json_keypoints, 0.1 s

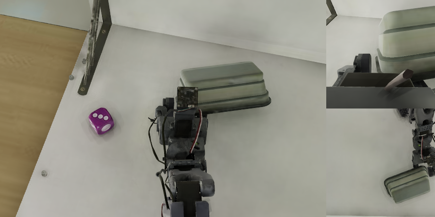R 249 66 31, 85 23 -47, 23 -97 -5, 29. Camera -202 -15 852, 47 12 -88, 24 -97 -1
{"arm": {"points": [146.7, 38.3, 87.5, 243.6, 89.3, 32.5, 254.8, 41.8, 29.9]}}

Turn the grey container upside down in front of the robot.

{"arm": {"points": [145.2, 39.9, 106.0, 226.5, 86.6, 27.1, 238.6, 38.0, 26.7]}}
